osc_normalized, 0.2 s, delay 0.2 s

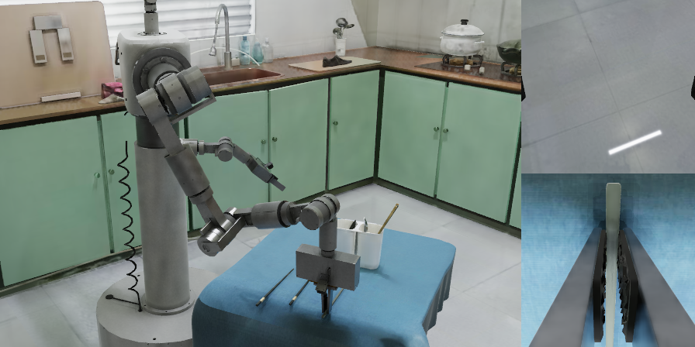R 354 -598 15, 5 5 -100, -72 69 0, 5. L 565 427 -18, 75 2 -66, -1 -100 -4, 94. Base. Camera -249 -1911 930, 28 90 -34, 95 -30 0

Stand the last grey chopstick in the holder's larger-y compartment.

[0.027, 0.058, 0.092, 0.002, 0.010, 0.036, 1.00, 0.000, 0.000, 0.000, 0.000, 0.000, 0.000, -1.00, 0.000, 0.000, 0.000]
